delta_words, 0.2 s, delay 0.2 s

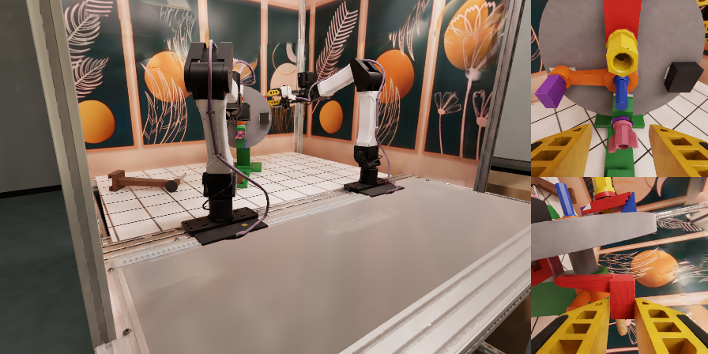R 10 5 1321, -99 7 -14, -10 -98 17, 19. L -107 66 1127, 2 26 97, 100 -2 -1, 48. Camera 328, 0 26 96, 100 0 0

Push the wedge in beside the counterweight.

R left 2 up 16 near 23 tipaway 10 ccw 6 tipleft 6 close 12 L right 0 open 1
